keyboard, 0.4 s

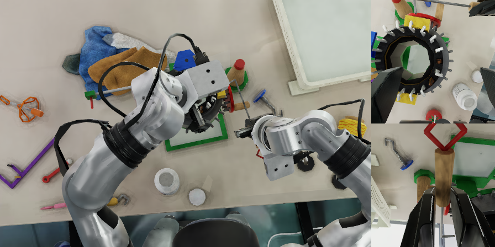R 138 741 191, -11 94 32, -94 0 -34, 14. L 21 669 218, 40 90 16, 38 0 -93, 80. Camera 927, 0 96 26, 100 0 0

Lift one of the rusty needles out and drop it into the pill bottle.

R> a4 s3 x14
